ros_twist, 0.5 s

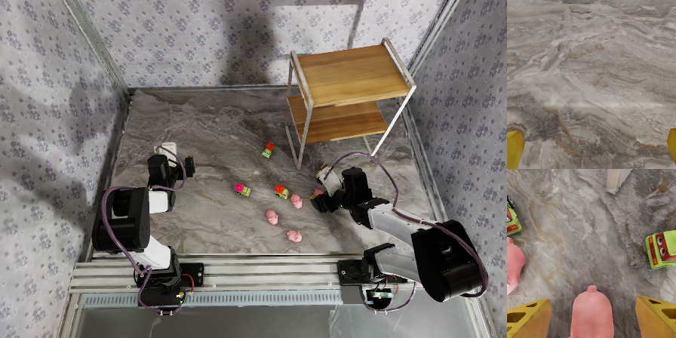R 254 -177 30, 52 46 -72, 65 -76 -1, 58. L 381 325 61, 87 4 -49, 4 -100 -2, 93. Camera -149 33 951, 48 1 -88, -1 -100 -2

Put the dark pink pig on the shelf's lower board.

right_twist: {linear: {x: 0.002, y: 0.002, z: -0.003}, angular: {x: 0.00, y: 0.00, z: 0.00}}
right_gripper: {position: 0.058}
left_twist: {linear: {x: 0.000, y: 0.000, z: 0.000}, angular: {x: 0.00, y: 0.00, z: 0.00}}
left_gripper: {position: 0.093}
